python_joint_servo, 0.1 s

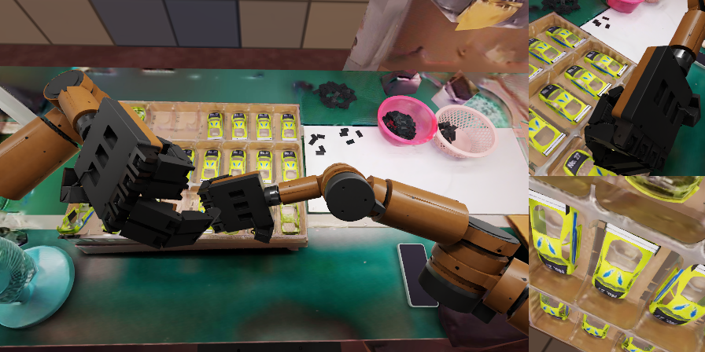R joints 155 -107 39 41 93 -32 78, 409 103 94, 55 -8 -83, -33 -93 -13, 44, tips -92 -74 149, -111 -132 148, -74 -135 149, -37 -90 44, -19 -109 35. L joints -143 -57 -48 65 -159 -99 -58, 305 167 357, 1 -49 -87, -26 -84 47, 67, tips -95 70 152, -115 140 154, -91 159 152, -37 90 43, -19 109 34. Camera 180 44 776, 41 -4 -91, -3 -100 3
right.servo_j([2.713, -1.866, 0.680, 0.720, 1.628, -0.561, 1.363])
right.gripper.move(0.044)
right.move_thumb(-0.092, -0.074, 0.149)
right.move_index(-0.111, -0.132, 0.148)
right.move_middle(-0.074, -0.135, 0.149)
right.move_ring(-0.037, -0.090, 0.044)
right.move_little(-0.019, -0.109, 0.035)
left.servo_j([-2.493, -0.988, -0.841, 1.135, -2.778, -1.735, -1.011])
left.gripper.move(0.067)
left.move_thumb(-0.095, 0.070, 0.152)
left.move_index(-0.115, 0.140, 0.154)
left.move_middle(-0.091, 0.159, 0.152)
left.move_ring(-0.037, 0.090, 0.043)
left.move_little(-0.019, 0.109, 0.034)

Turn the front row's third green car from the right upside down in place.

right.servo_j([2.713, -1.866, 0.681, 0.719, 1.630, -0.562, 1.361])
right.gripper.move(0.042)
right.move_thumb(-0.092, -0.073, 0.149)
right.move_ring(-0.037, -0.090, 0.043)
left.gripper.move(0.066)
left.move_thumb(-0.095, 0.071, 0.152)
left.move_ring(-0.037, 0.091, 0.043)
